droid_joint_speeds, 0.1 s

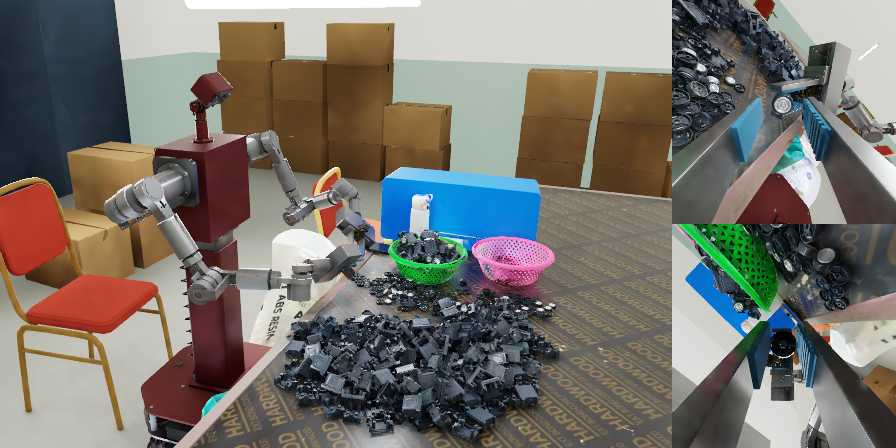R joints -60 94 81 -63 73 69 53, 503 34 108, 22 93 -28, -71 -4 -70, 23. L joints -109 -82 114 -100 -67 58 4, 490 79 124, 32 -91 -28, -63 -42 65, 36. Camera 1034 -1616 863, -32 88 -34, 94 34 0

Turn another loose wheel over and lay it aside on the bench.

[0.00, 0.00, 0.00, 0.00, 0.00, 0.00, 0.00, 1.00, -0.03, -0.08, 0.04, 0.11, 0.04, -0.04, 0.04, 0.51]
